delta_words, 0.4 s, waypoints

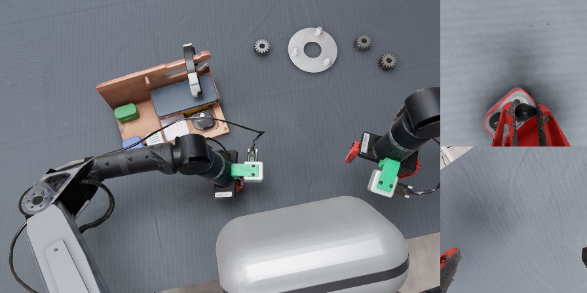R 320 821 163, -6 98 -17, -95 0 32, 98. L 43 957 154, 43 90 -9, -4 -8 -100, 17. Camera 1024, 0 97 25, 100 0 0

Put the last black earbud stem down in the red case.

R right 0 open 1 L right 2 down 3 away 1 tipaway 2 cw 3 close 17
